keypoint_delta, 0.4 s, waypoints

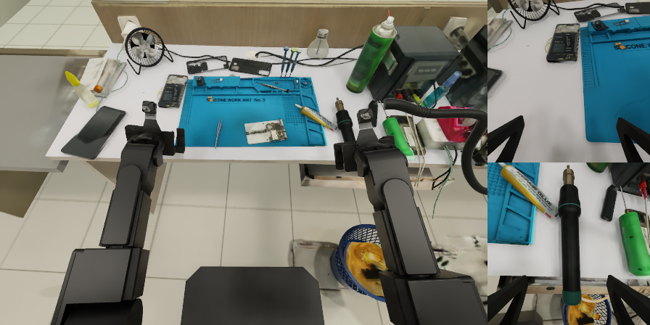R 298 486 321, 21 70 68, 96 -28 -1, 84. L -240 497 391, -7 54 84, 99 12 1, 99. Base. Camera 569, -1 87 50, 100 1 0

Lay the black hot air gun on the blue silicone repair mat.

R500500500504499500496501500 L500500500500500500500500500 B519504500
